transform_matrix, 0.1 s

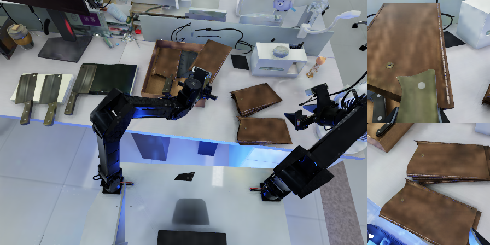R 218 -346 234, 59 45 -67, 49 -86 -14, 87. L 409 -38 140, 85 -40 -33, -43 -90 -1, 34. Camera -193 24 847, 50 2 -87, 4 -100 0
right matrix: 0.641 0.485 0.595 0.218 0.240 -0.863 0.445 -0.346 0.729 -0.143 -0.669 0.234; gripper: 0.087
left matrix: 0.298 -0.429 0.853 0.409 -0.153 -0.903 -0.401 -0.038 0.942 -0.011 -0.335 0.140; gripper: 0.034

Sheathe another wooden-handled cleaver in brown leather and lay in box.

right matrix: 0.641 0.485 0.594 0.218 0.240 -0.863 0.445 -0.346 0.729 -0.143 -0.670 0.234; gripper: 0.088
left matrix: 0.309 -0.206 0.928 0.450 -0.053 -0.978 -0.200 -0.007 0.949 0.013 -0.314 0.142; gripper: 0.000
